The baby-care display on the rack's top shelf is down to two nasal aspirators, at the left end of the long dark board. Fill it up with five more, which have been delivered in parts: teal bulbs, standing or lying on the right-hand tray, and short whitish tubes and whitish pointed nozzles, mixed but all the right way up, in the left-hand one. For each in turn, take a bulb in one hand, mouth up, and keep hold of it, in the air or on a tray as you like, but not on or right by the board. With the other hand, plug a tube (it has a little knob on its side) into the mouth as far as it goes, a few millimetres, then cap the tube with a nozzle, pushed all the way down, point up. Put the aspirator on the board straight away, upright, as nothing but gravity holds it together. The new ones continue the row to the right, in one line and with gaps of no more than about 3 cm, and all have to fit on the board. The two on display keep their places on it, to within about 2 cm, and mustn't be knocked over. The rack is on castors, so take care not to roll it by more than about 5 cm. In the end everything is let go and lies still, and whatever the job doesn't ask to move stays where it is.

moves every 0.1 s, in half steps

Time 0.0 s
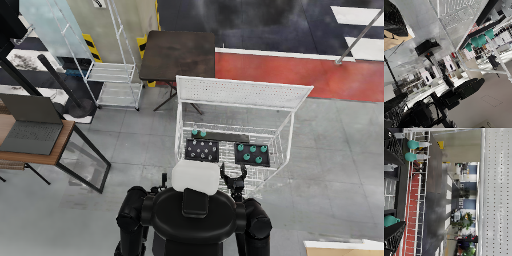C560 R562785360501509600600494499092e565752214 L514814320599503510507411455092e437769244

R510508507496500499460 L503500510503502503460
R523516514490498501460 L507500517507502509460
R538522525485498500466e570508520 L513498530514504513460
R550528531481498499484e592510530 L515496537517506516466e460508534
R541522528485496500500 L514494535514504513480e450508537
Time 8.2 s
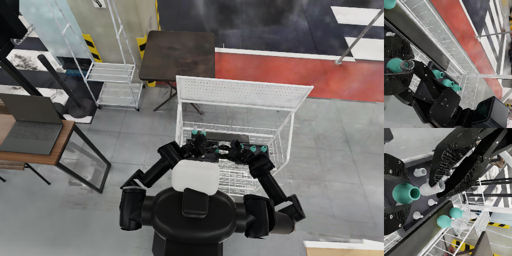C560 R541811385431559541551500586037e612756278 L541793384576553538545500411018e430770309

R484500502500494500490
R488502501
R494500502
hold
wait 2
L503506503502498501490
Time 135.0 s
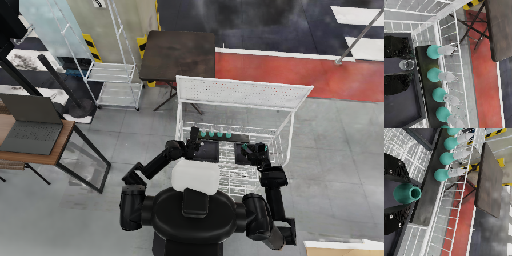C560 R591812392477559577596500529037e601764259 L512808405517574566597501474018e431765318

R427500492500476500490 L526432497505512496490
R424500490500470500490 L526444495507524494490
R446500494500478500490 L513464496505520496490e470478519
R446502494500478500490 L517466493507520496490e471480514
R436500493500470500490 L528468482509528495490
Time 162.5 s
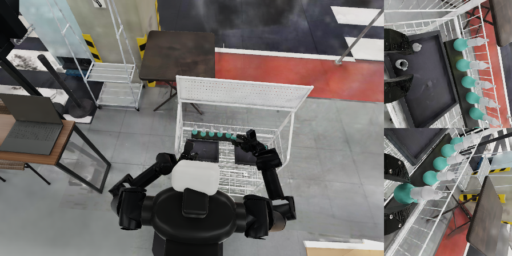C560 R575812410455560567583500556037e605761283 L506813384527573563592500461034e416767303

R551504540500514500490 L498502499
R548502536500512500490
R530500525502508499490
R511514516
R502522514
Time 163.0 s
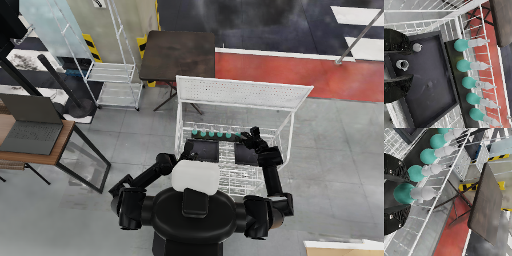C560 R583814417460559570587499550037e604761288 L506814384527573563592500461034e416767302

R499524511
R498520509
R498516507
R499514502
R498514501
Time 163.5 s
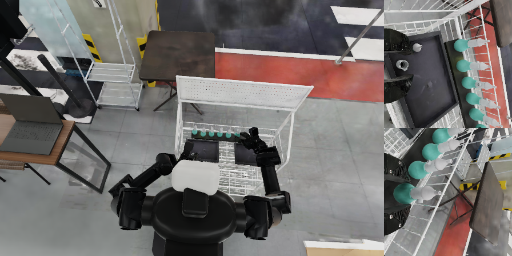C560 R583818419461559570587499550037e602762290 L506813384527573563592500461034e416767302

R498512501
R498510501
R500508500
R498506501
hold
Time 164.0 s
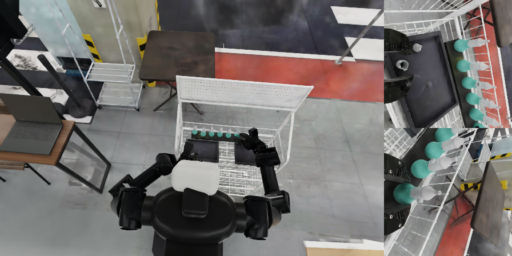C560 R583821419461559570587499550037e601762290 L506813384527573563592500461034e416767302

hold
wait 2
R500500500500500500514
R500500500500500500513
R500500500500500500511
R500500500500500500505
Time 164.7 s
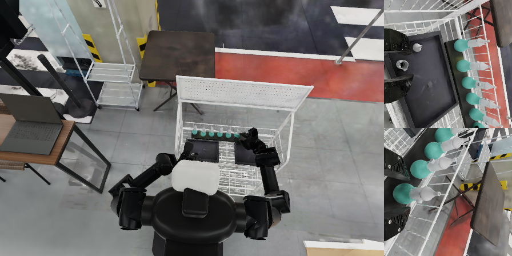C560 R583821419460559570587499550048e602762290 L506813384527573563592500461034e416767302

R506490490
R510482483
R523472471500508500500
R529464463500516500500
R543468461500528500500
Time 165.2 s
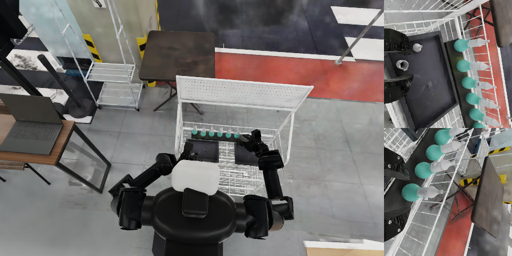C560 R586816414464560572589500545049e604762283 L506813384527573563592500461034e416767302

R552472463500536500500
R557484465501536502500
R562490470502536501500
R569496470500538500500
R565496471500538500500
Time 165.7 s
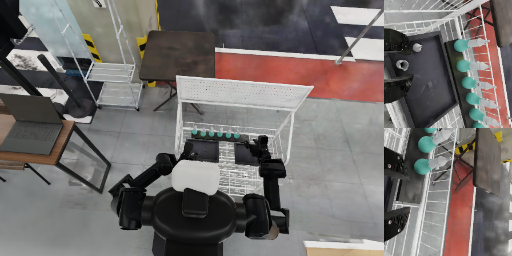C560 R604812405494559580600499509049e597768271 L506813384527573563592500461034e416767302

R567494473500538500500
R567496471501538502500
R565494473502538501500
R556496476500532500500
R541498482500522500500
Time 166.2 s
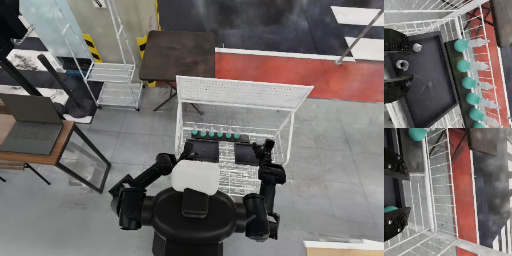C560 R619812399518559578597500477049e587773268 L506813384527573563592500461034e416767302

R535494486500520500500
R532496487500518500500
R526494490502514499500e501500498
R524496491500512500500e509498493
R522500490500510500500
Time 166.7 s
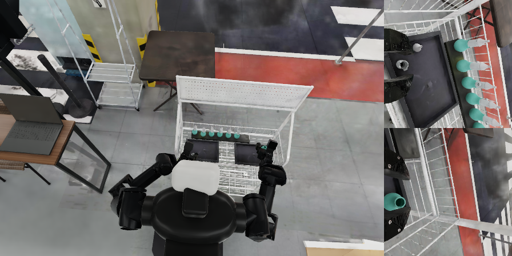C560 R625811397528559576594500465049e584774269 L506813384527573563592500461034e416767302

R514502492500508500500
R513500494500508500500
R517500493500508500500e510496497
R519498493500508500500e513496496
R514502492498506499500
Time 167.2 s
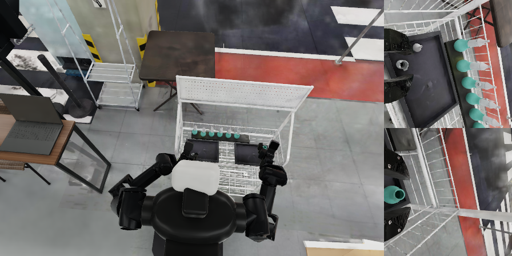C560 R629811395534559574591500459049e585774268 L506813384527573563592500461034e416767302

R505504495
hold
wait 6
R500510500 L500514500
R500522500 L500526500
R498538501 L497538497
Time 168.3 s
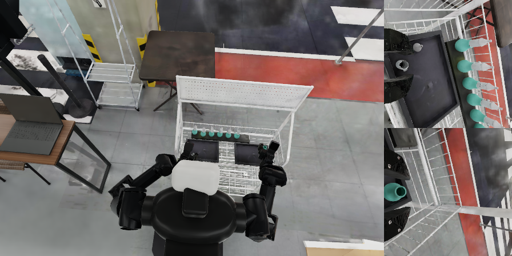C560 R630813395535559573590500457049e584774268 L506816384527572564592500461034e416768302

R494550500 L499542496
R493548498e513494486 L499534496
R495542497e517494487 L499522496
R501530496 L500510500
R495522497 L500506500
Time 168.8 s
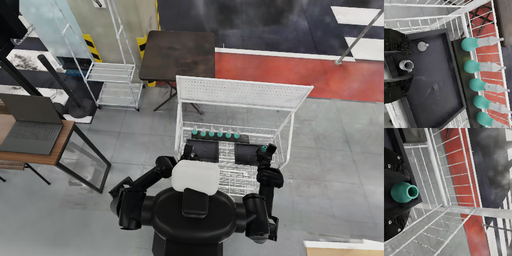C560 R629823395535559573590500457049e586773267 L506822384527573563592500461034e416768300

R496510501
R498504501
R498500501500498500460 L502502499498500501466
R498500501502498499460 L500500500498500501466
R498500501502500499460 L501498502500500500476
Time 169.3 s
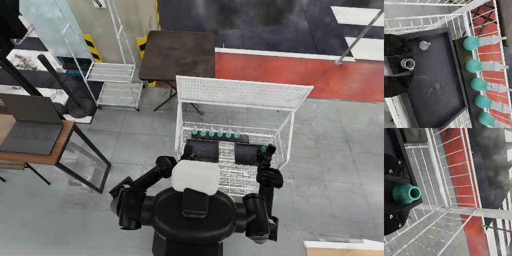C560 R629823395534559573590500457037e586773266 L506822383527573562592500461022e416768300

R499502498499500498463 L499498502502500501478
R498500501499500498463e508496498 L499498502502500501478
R498500501500500500463 L502498499500500500478
R497490497
R498478492
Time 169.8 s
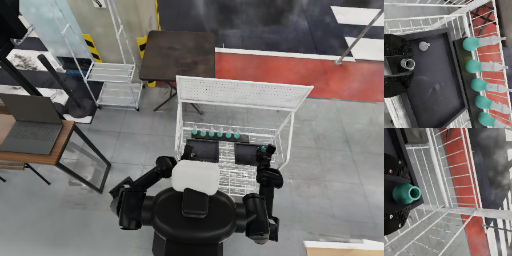C560 R629823394534559573590500457037e586773266 L506822384526573563592500461022e416768300

R498452492499492498490
R496436493499484498490
R470446496502474499490
R443468495502468499490
R452490493499478498490
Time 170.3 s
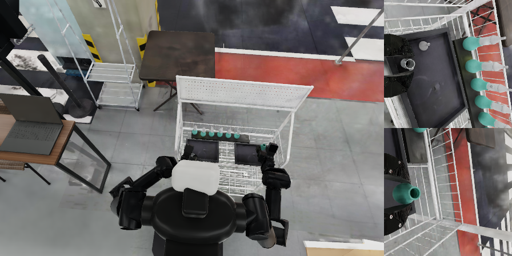C560 R623812393522559578596500473037e594769261 L506822383526573563592500461022e416768300

R448496494499478498490
R432500494500468500490
R446500494500476500490
R448502492499476498490 L499490502
R430500495500468500490 L499480504
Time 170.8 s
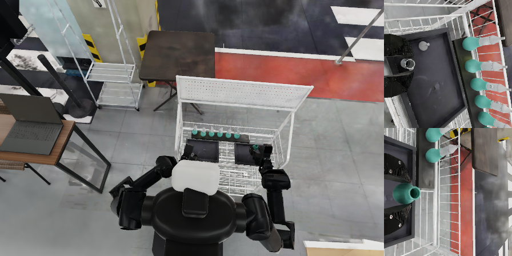C560 R607811392502559581600500498037e600765256 L506821384526573563592500461022e416768301

R446502494499476498490 L500480506
R446502494499476498490 L501466504503506497490
R429502493500470500490 L501452502505510496490
R446502494500476500490 L498458507503508497490
R448504494500476500490 L501452504507514494490
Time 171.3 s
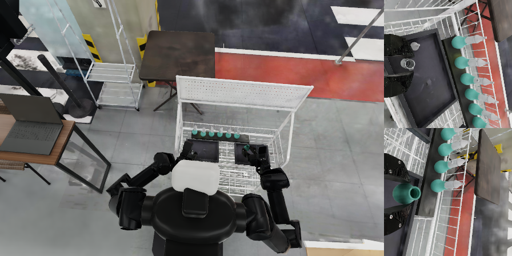C560 R593811391484558579598500520037e605761256 L507812384533571562589498455022e413765303

R438502495499472498490 L499436504510522491490e460476505
R444504493498476499490 L495442505509518493490
R443500495500476500490 L505442509510518493490
R434498496502470499490 L521438500510524493490
R446502494500476500490 L514448506511518495490
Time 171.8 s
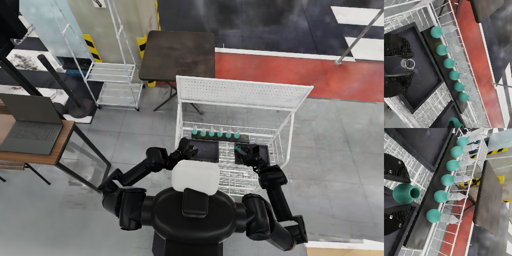C560 R579811389467559574591500541037e610758258 L509798384549564560579496439022e405760306

R448502494500476500490 L533460505510518493490
R436500493500470500490 L551468502510522491490
R446500494500476500490 L548474499509518493490
R447502496499476498490 L550488500509518493490
R438502495499472498490 L566496498508524492490
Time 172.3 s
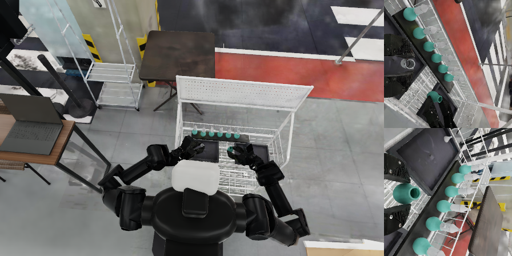C560 R564811387450559563578500562037e613755265 L523789385565553554565497424022e406758311

R447500496500476500490 L553502497507520494490
R445502495500474500490 L556502499509518493490e524510512
R440502492500472500490 L560504500509520493490e529512513
R446500494500476500490 L553504496505518495490
R457502495500480500490 L532506501505512496490
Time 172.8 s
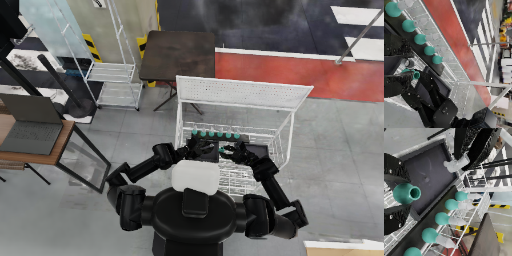C560 R550811386437559551563500578037e614755273 L537788384577545545551499414022e412759314

R464500498502482499490 L521510500503510497490
R468502497500486500490 L516514498501508498490
R472502496500488500490 L515510500
R478500496500490500490 L512508499502504499490
R485500498500494500490 L508504500
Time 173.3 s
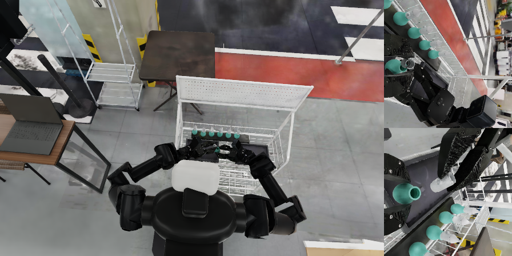C560 R543811385432559544554500584037e613756277 L541790384580543542546500411022e414760316

R485500498500494500490 L502510501
R482502497500492500490 L500512500
R483500499500492500490 L499516498500502500490
R482500497500492500490 L499518498
R489500497 L497516497
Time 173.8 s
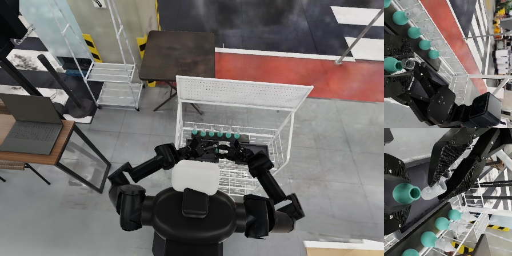C560 R540811385430559540549500587037e612756279 L541792385581542541546500411022e414760316

R495502497 L499510496
L499506498
L499506498
L499506498
L499504498
L499504498
L499504498
L499504498
L499504498
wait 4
L503510497496502499490
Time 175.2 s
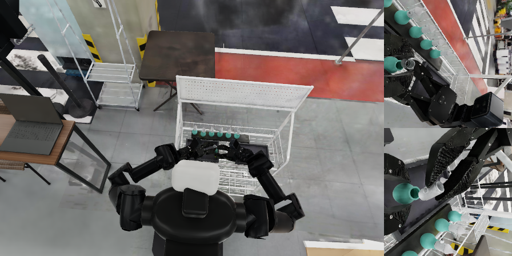C560 R539811385429559539549500587037e612756280 L541793384581542541545500411022e414760315

L509518495492504500490
L508518498494502500490
L504510501
L498506501
L497502497
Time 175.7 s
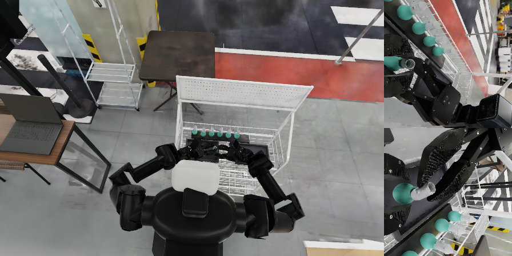C560 R539812385429559539549500587037e612756280 L542796384582543538544497410022e415760316

L495502495
L493502496
L495502497496500509490
L498502499492500517490
R501496504 L501500502491500519490
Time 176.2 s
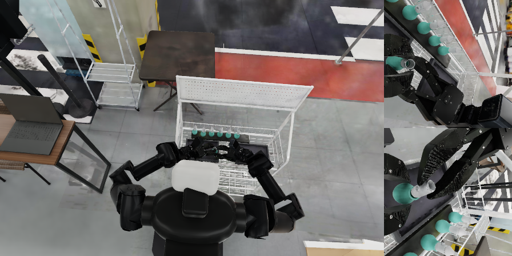C560 R539812384429559539548500588037e612756280 L541797383578551537544496410022e417759318

R501496504 L501498504491500519490
R503498503 L503498503490500517490
R503498503 L503500503492498517490
R503498503 L504502505492498517490
R503498503 L503502503490500517490
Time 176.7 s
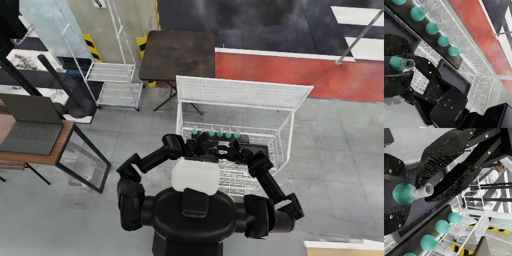C560 R539812384429559539548501588037e612756280 L542797383568566532546496411022e426757326

R503498503 L504502505492500515490
R503498503 L504502505493500512490
L503504503495500512490
L505504503496500509490
L502502501
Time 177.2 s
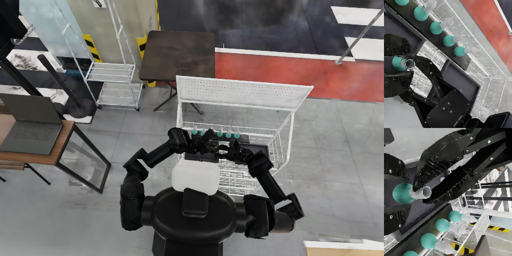C560 R539812385430559540549500587037e612756280 L543798384561573529546497411022e434755331

hold
hold
hold
L498502501499500502514
L498502501499500502514
L498502501500500500512
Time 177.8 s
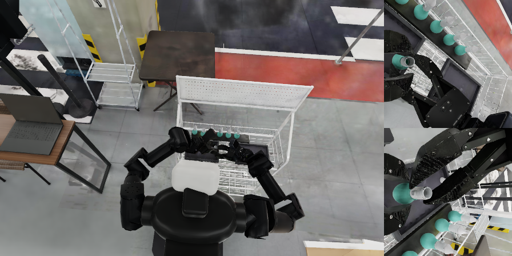C560 R539811385429559539549500587037e612756280 L543798384561574528546496411032e435754332

L497502503500500500505
R504506499
R504506499
R504506499
R504506499
R502504499
R502504499
R502504499 L496486499
R502504499 L491474496
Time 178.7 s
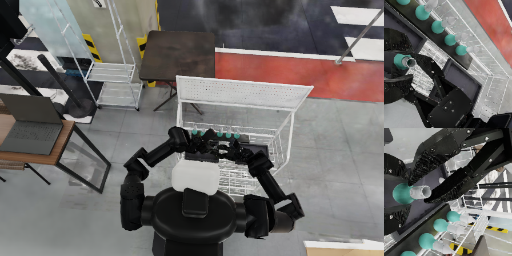C560 R539811385429558539548500587037e612756280 L542797383560575528546496411035e434755332

R502504499 L475468501502490499489
R502506499 L463470502502482499489e480506489
R501504498 L457494504499472498491e476518475
L448516515501464502500
L449532510498464501500
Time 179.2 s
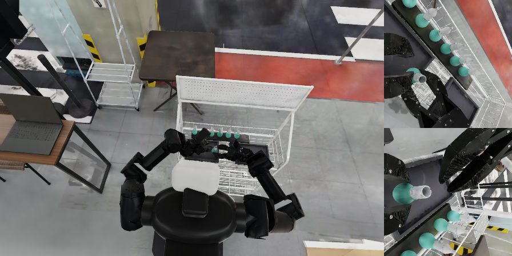C560 R539811385429559540549500587037e612756280 L531795387551574543566499425024e431759326

L455532509499464498500e481532454
L453534511499462498500e479526456
L452538507498464501500
L454536505498464501500
L453534509500462500500
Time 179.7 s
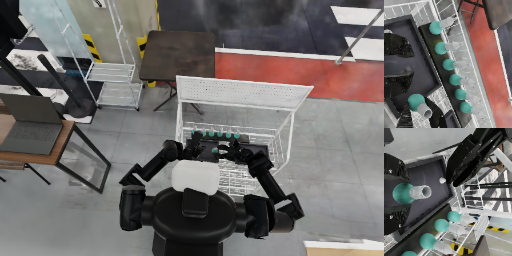C560 R539811385429559539549500587037e612756280 L519802391535574558586499449024e429766315

L455534509500462500500
L455534509498464501500
L457532508498466501500
L459530509500468500500
L470526504499476498500e498506484
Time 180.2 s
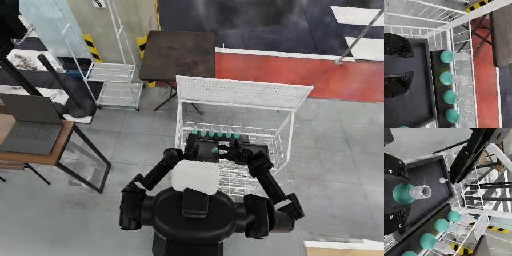C560 R539811385429559539549500587037e612756280 L507809395513573567598499482024e432772305

L475522501498482501500e496502493
L478520502499484502500
L484514502500486500500
L487514499498490501500
L486512502498490501500
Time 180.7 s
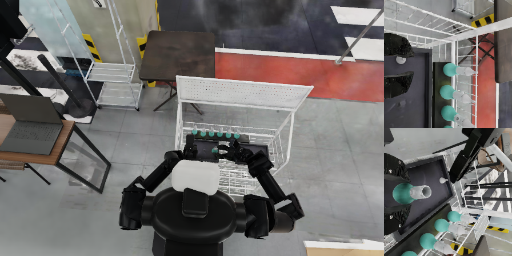C560 R539811385429559539549500587037e612756280 L502813397504573568600500494024e432772303

L490508501500492500500
L489508499500494500500
L490510501500492500500e495498504
L488510501498490501500e495498505
L494508500
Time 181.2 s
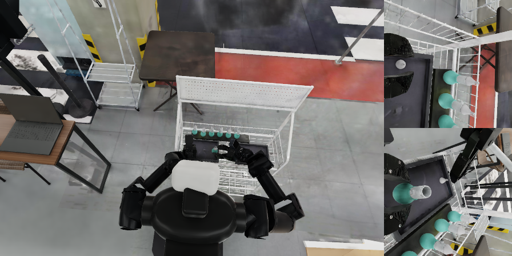C560 R539811385429559539549500587037e612756280 L500814397499573568600500501024e432772302

hold
hold
hold
L502512499
L502524499
L499534498
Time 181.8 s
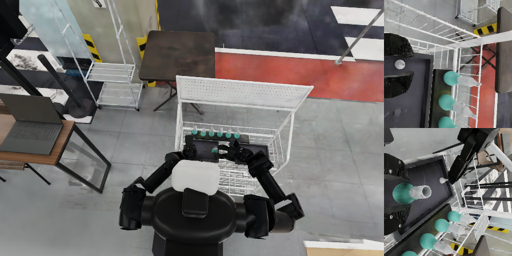C560 R539811385429559539549500587037e612756280 L500816398499573569600500502024e432772302

L498538494
L498532494
L499522496
L499512496
L499506496e493498504
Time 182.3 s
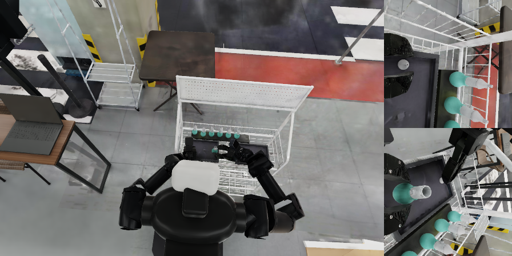C560 R539811385429559539549500587037e612756280 L500822397499573568600500502024e432773301

L499504496500500500476e493498504
L498502501501500502476
L498500501500500500485
L498500501500500500495
L498500501500500500495
L498500501500500500495
L502488499
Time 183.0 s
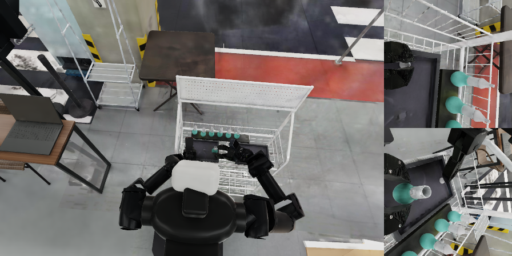C560 R539811385429559539549500587037e612756280 L500822397499573568600500501006e432773302

L504476499
L509450502
L513430503
L512444505
L512446505
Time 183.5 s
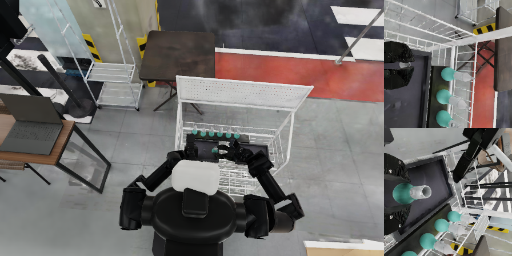C560 R539811385429559539549500587037e612756280 L502811397499573568600500501006e433772305

L512438499
L518422503
L509448504
L513454503507512496495
L516448500511524495495e458484520
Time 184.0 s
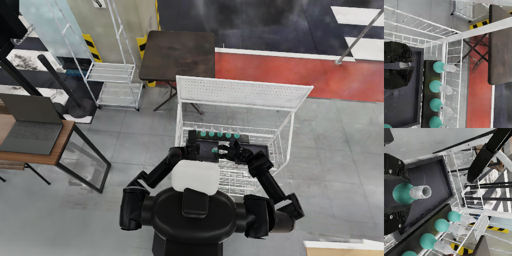C560 R539811385429559539549500587037e612756280 L506797396505572570600498495006e434770308

L516442500513530494495e446478522
L522448496515534494495
L529454492514534492495
L529460492515532494495
L535466490515532494495
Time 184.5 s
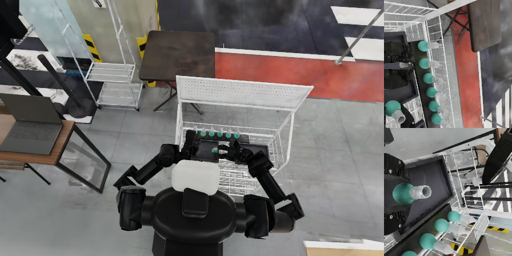C560 R539811385429559539549500587037e612756280 L514785394532561572593494464006e421765312

L540474487513534494495
L543482484513534494495
L543488484515534494495
L545494481515534494495
L544498479513534496495
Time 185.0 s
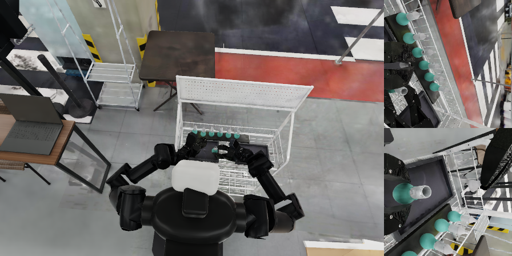C560 R539811385429559539549500587037e612756280 L526781390558549565576494436006e413761313

L546500479513534494495
L545502481513532494495e488492501
L522508490508518498495e498498499
L523504492506516498495
L528502488507520496495
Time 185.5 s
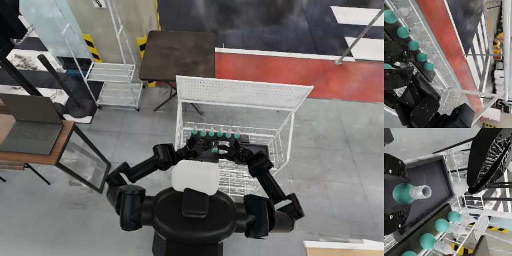C560 R539811385429559539549500587037e612756280 L535781386573542554560497420006e411759314

L526502490507520496495
L511506495504510499495
L508508498504508501495
L513508494506512498495
L512510497504510499495
